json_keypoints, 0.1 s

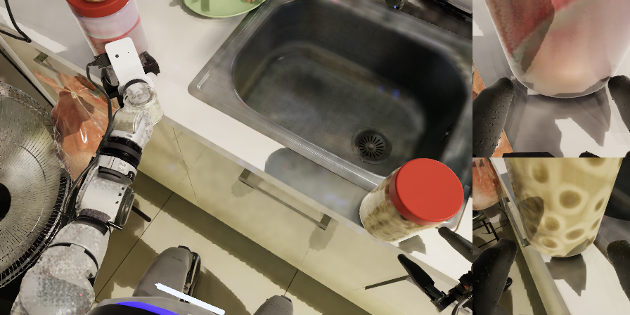R 278 -276 49, 57 76 -31, 79 -61 -2, 70. L 445 350 22, 66 67 -33, 71 -70 0, 78. Camera 73 -38 618, 39 15 -91, 36 -93 0
{"right": {"points": [208.8, -366.6, 86.4, 241.9, -248.1, 50.3, 313.5, -303.0, 48.5]}, "left": {"points": [365.3, 269.2, 60.8, 479.9, 315.5, 21.7, 410.3, 384.2, 21.4]}}

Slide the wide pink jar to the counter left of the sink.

{"right": {"points": [208.8, -366.6, 86.5, 241.3, -247.7, 50.3, 314.1, -303.5, 48.5]}, "left": {"points": [363.7, 266.6, 60.0, 478.7, 312.0, 21.2, 409.7, 381.1, 20.8]}}
